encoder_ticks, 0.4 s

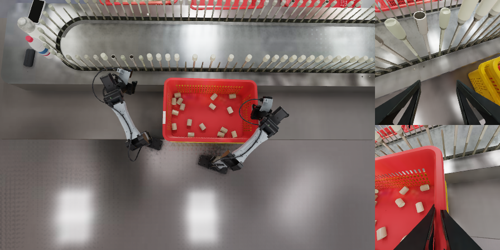R joints -26 98 110 -76 -36 -30, 382 -309 317, 59 37 -71, 31 -92 -22, 9. L joints 45 80 93 -71 30 35, 282 397 316, 68 -3 -73, 0 -100 3, 67. Camera -1 -17 1532, 13 2 -99, 33 -94 2
1754,3158,3305,1188,1633,1703,9,2557,2955,3105,1243,2385,2448,67

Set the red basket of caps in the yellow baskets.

1759,3145,3296,1204,1669,1688,42,2557,2955,3105,1243,2385,2448,68
